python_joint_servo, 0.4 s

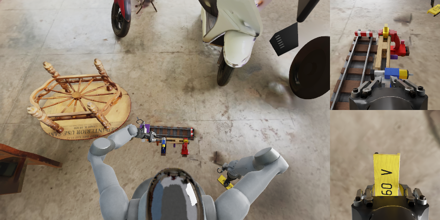R joints 20 37 -131 86 79 -24 -7, 160 -464 65, -26 -6 -96, 69 -71 -14, 55. L joints -5 -58 88 -53 -55 -16 41, 498 75 155, 1 -71 -71, -100 -2 0, 18. Camera 46 17 1541, 47 1 -88, 0 -100 -1
right.servo_j([0.344, 0.642, -2.295, 1.499, 1.384, -0.418, -0.122])
right.gripper.move(0.055)
left.servo_j([-0.095, -1.013, 1.541, -0.931, -0.953, -0.283, 0.714])
left.gripper.move(0.018)

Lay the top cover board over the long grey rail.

right.servo_j([0.542, 0.479, -2.358, 1.697, 1.335, -0.426, -0.032])
right.gripper.move(0.015)
left.servo_j([-0.082, -0.940, 1.535, -0.948, -0.975, -0.293, 0.688])
left.gripper.move(0.017)
